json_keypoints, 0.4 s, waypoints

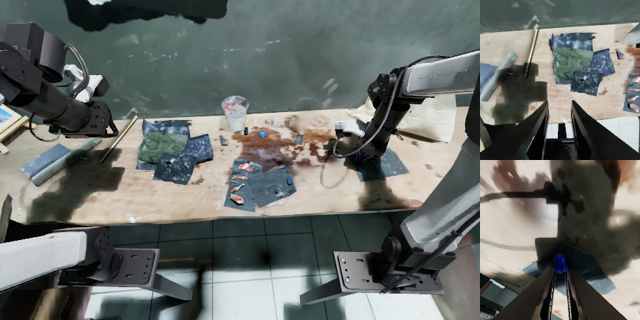R 300 -340 23, -7 1 -100, 84 -54 -6, 19. L 251 319 191, 40 -1 -91, -1 -100 1, 34. Camera -90 -9 559, 58 4 -81, 2 -100 -3
{"right": {"points": [307.7, -340.7, 142.5, 283.6, -329.4, 23.9, 316.1, -350.2, 21.6]}, "left": {"points": [202.8, 320.5, 300.8, 251.1, 292.1, 191.3, 251.4, 346.2, 190.8]}}

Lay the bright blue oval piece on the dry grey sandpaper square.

{"right": {"points": [309.1, -343.6, 140.8, 294.9, -334.9, 20.9, 320.9, -352.3, 20.6]}, "left": {"points": [202.9, 320.5, 300.7, 251.0, 291.8, 191.2, 251.4, 346.5, 190.7]}}
